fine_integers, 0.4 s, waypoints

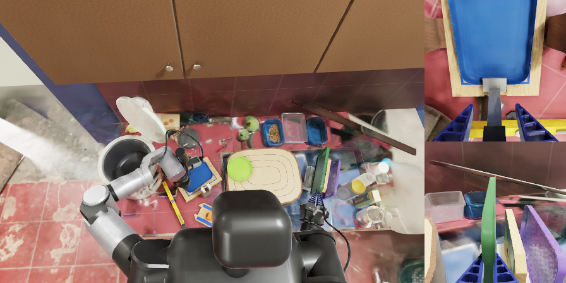R 275 -436 90, 93 -37 -1, -37 -93 0, 12. L 356 173 114, 7 -11 -99, -87 -50 0, 44. Camera 8 49 1307, 41 -2 -91, -5 -100 -1
27490,-43592,8986,20276,-3802,20052,1152,35607,17272,11440,26574,-15427,1791,4428

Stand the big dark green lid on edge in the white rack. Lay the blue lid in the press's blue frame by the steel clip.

27495,-43525,5945,20341,-3773,20001,0,31889,20069,12549,26858,-15011,1577,3989
